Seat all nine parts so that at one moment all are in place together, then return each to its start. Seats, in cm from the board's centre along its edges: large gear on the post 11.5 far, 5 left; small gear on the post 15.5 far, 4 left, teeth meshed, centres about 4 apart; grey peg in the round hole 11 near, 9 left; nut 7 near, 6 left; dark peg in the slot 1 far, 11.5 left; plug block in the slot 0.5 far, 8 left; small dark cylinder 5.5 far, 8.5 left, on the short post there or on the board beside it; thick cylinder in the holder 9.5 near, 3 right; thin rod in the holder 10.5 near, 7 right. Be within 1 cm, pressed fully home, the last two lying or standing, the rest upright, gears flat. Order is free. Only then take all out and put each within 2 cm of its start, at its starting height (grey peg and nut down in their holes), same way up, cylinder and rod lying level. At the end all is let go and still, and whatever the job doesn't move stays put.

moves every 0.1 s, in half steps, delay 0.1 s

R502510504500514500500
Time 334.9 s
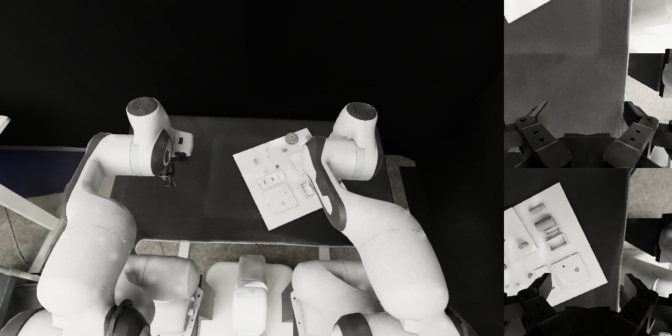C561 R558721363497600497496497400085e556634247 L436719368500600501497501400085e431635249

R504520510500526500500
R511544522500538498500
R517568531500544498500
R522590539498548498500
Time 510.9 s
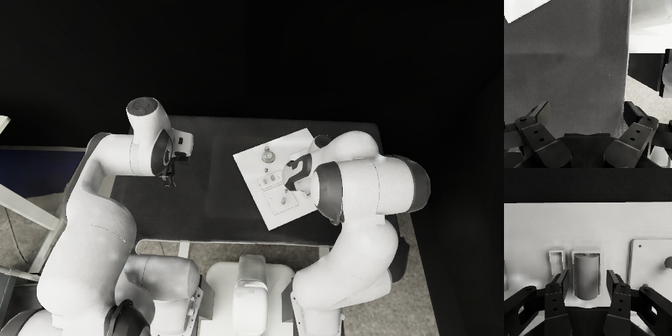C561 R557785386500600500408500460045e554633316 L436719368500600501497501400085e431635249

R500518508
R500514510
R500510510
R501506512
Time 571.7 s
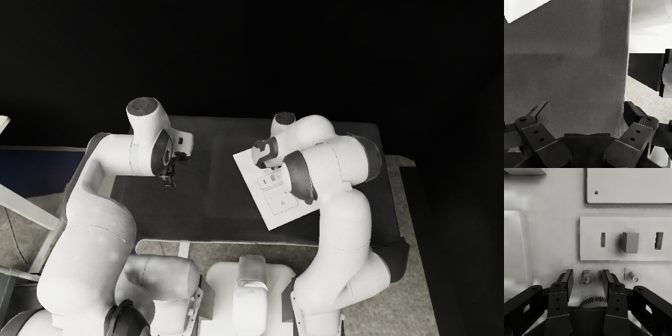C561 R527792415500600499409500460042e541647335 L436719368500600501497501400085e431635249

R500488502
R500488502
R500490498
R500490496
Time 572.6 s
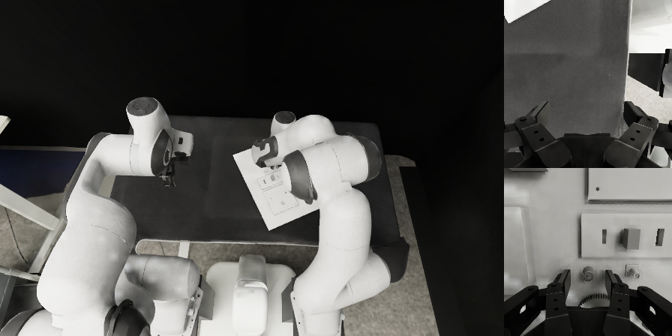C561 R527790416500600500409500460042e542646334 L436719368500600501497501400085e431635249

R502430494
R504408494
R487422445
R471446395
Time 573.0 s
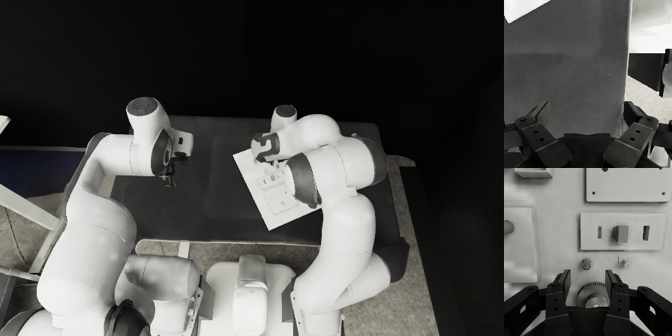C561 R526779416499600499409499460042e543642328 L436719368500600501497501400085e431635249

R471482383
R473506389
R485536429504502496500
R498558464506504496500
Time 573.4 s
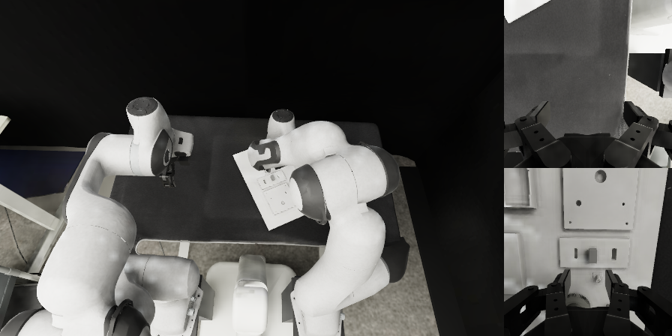C561 R521777401499600498409498458042e544637321 L436719368500600501497501400085e431635249

R505562488506504496500
R506562500504506496500
R502550506504504496500
R500538508504504498500
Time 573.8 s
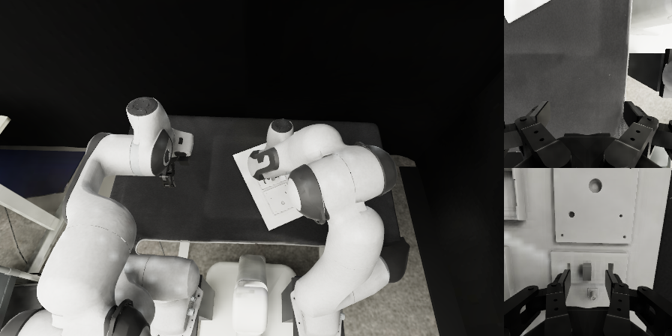C561 R522783399499600498409498458042e543637322 L436719368500600501497501400085e431635249

R498526510504504498500
R496520510504504498500
R496518510504504498500
R496518510504504498500
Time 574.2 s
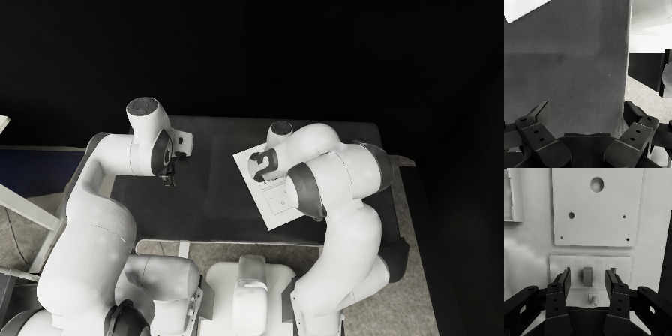C561 R522785399499600498409499458042e542639323 L436719368500600501497501400085e431635249

R496520510504504498500
R496520510504504498500
R496522510504504498500
R496522510504504498500
R496522510504504498500
R496522510504504498500
R496520510504504498500
R496520508
R496516506
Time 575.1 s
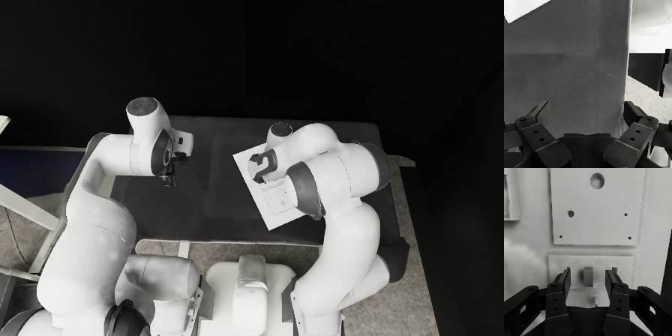C561 R522788399500600499409499459042e541640325 L436719368500600501497501400085e431635249

R498508506
R498502506
R498496506
R500494504
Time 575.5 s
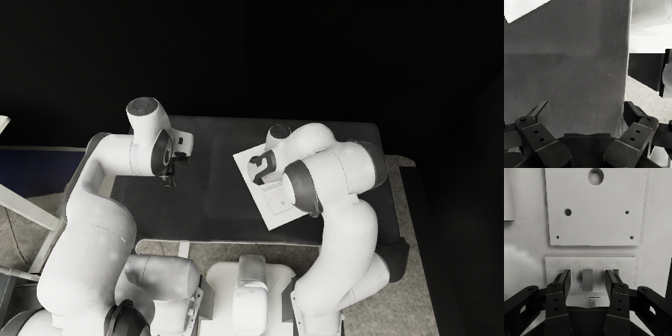C561 R521789400500600500409500460042e541640326 L436719368500600501497501400085e431635249

R500494502
R500496500
hold
hold
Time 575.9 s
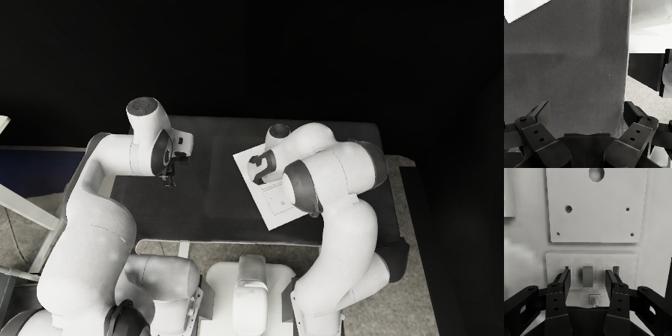C561 R521789400500600500409500459042e541641326 L436719368500600501497501400085e431635249

R502498498
R504498498
R504498498
R504498498
R502498498
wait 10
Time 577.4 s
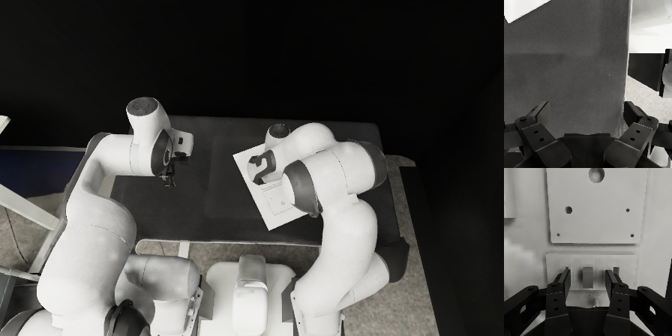C561 R521788400501600500409500459042e541640326 L436719368500600501497501400085e431635249

R500498500500500500460
R500498500500500500460
R502500500500500500460
R502500500500500500475
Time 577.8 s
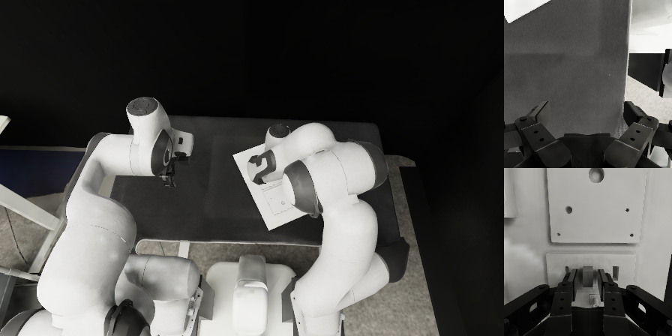C561 R521788400500600500409500459011e541640326 L436719368500600501497501400085e431635249

R500500498500500500489
R500500498500500500489
R500500498500500500489
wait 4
R500482498
R500462498
R502432502
R506408506
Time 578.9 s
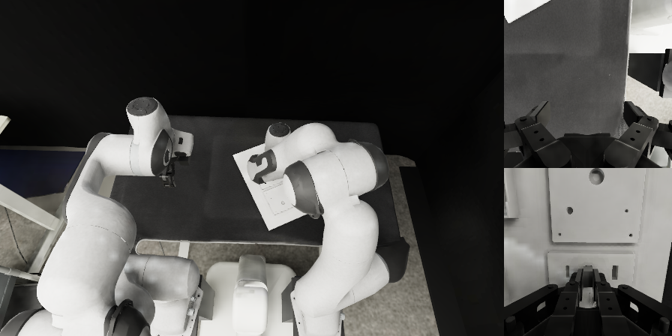C561 R521784400501600499409500459011e542638323 L436719368500600501497501400085e431635249

R528420533500498502490
R549444556
R580474594500494502490
R604500627500492500490
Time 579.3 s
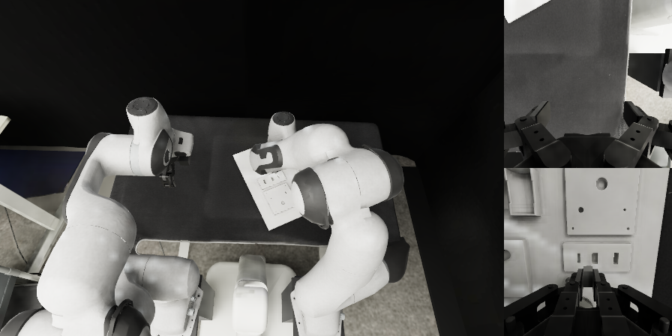C561 R526773405500600500409500459011e545636320 L436719368500600501497501400085e431635249

R619514651498492500490
R619524663498492500490
R616538669498492502490
R608548669498490504490
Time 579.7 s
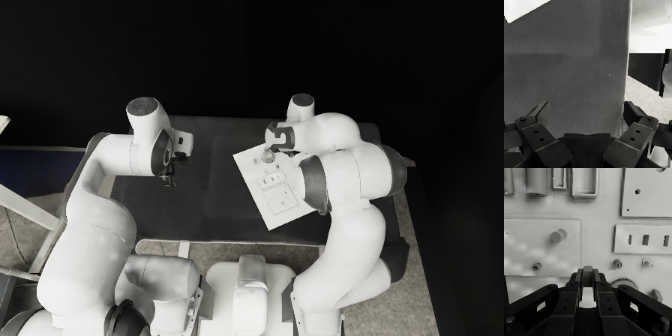C561 R548771427503600501410503457011e549642330 L436719368500600501497501400085e431635249

R599572664498490506490
R593590660498492506490
R570592633498492506490
R547586606498492508490
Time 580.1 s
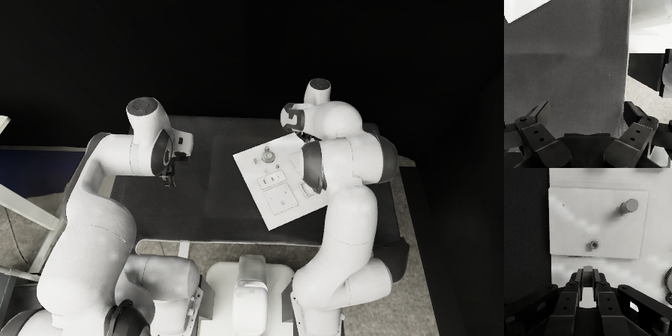C561 R563777444504600500411504455011e552652341 L436719368500600501497501400085e431635249

R517568571498492508490
R496550544498494510490
R485534529500494510490
R483524519500496510490
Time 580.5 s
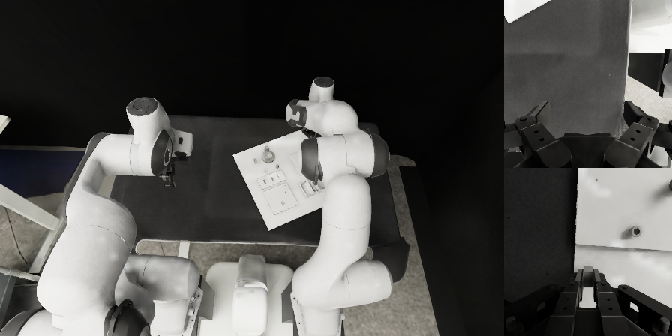C561 R567784451505600499411504454011e554661349 L436719368500600501497501400085e431635249

R485522515500496510490
R489524513500496510490
R489526513500496510490
R488528511500496510490
R489530513500496510490
R489530513500496510490
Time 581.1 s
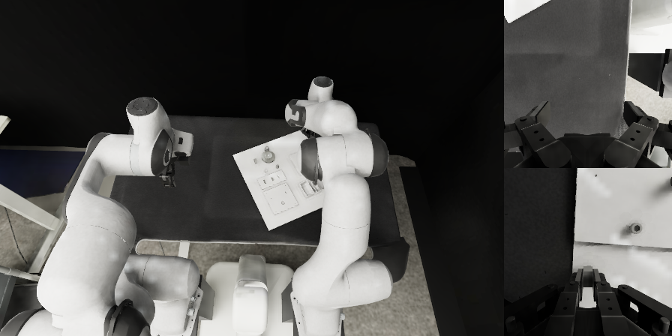C561 R566785451505600499411504454011e554662350 L436719368500600501497501400085e431635249

R489530513500496510490
R489528515500496510490
R489528515500496510490
R489526515502496510490
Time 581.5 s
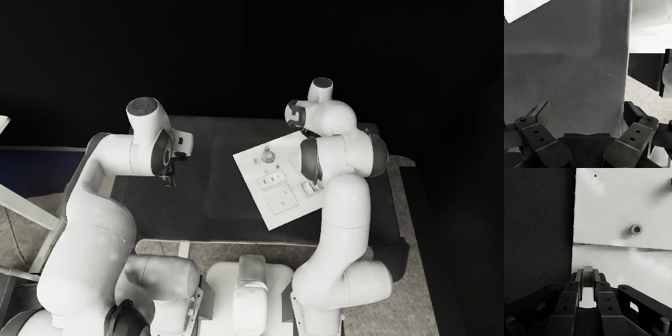C561 R566786451505600499411504454011e554662350 L436719368500600501497501400085e431635249

R489526515502496510490
R489526515502496510490
R489524515502496510490
R493522514502498508490
R499518514502498506490
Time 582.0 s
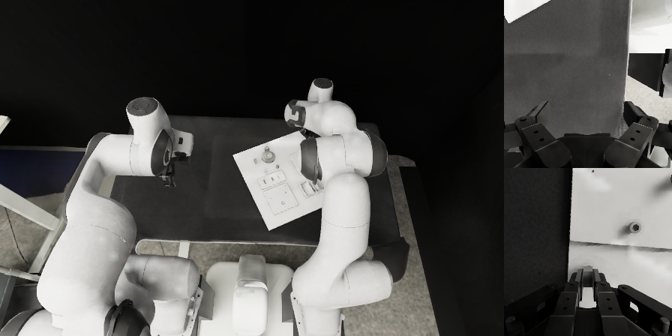C561 R565788451502600499412501453011e554663351 L436719368500600501497501400085e431635249

R500510510
R500504506
R498504500
R498504498
